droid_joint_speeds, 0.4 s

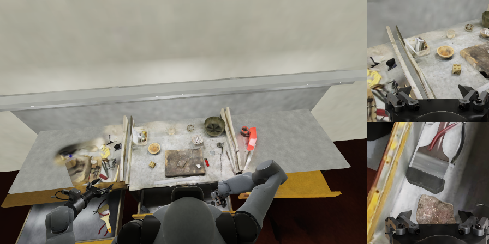R joints -165 -48 67 97 20 -27 -21, 287 -253 -199, 1 1 -100, 93 37 2, 90. L joints 134 -53 -111 -123 -51 34 49, 293 459 258, 75 -28 -60, -36 -93 -1, 90. Camera -89 4 1258, 63 0 -78, -3 -100 -2

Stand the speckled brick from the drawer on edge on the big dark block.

[0.00, -0.04, -0.02, -0.06, 0.04, 0.05, 0.00, 0.00, 0.00, 0.00, 0.00, 0.00, 0.00, 0.00, 0.00, 0.00]
